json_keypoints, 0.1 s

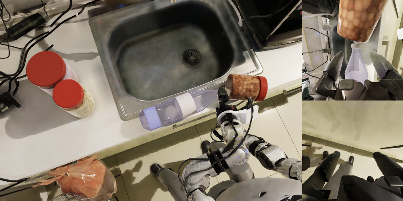R 239 -173 -289, 53 -1 -85, 5 -100 4, 78. L 321 -115 64, 64 -45 -62, -65 11 -75, 65. Camera 271 193 841, 21 -12 -97, -51 -86 0
{"right": {"points": [175.5, -172.6, -187.8, 236.8, -124.7, -291.3, 241.5, -222.1, -287.6]}, "left": {"points": [243.6, -60.2, 138.5, 293.1, -110.2, 32.5, 348.0, -119.4, 96.2]}}

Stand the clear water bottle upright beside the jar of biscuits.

{"right": {"points": [175.4, -172.7, -187.8, 236.7, -124.8, -291.4, 241.4, -222.2, -287.6]}, "left": {"points": [247.4, -63.6, 135.0, 303.2, -114.7, 36.3, 345.5, -121.7, 85.3]}}
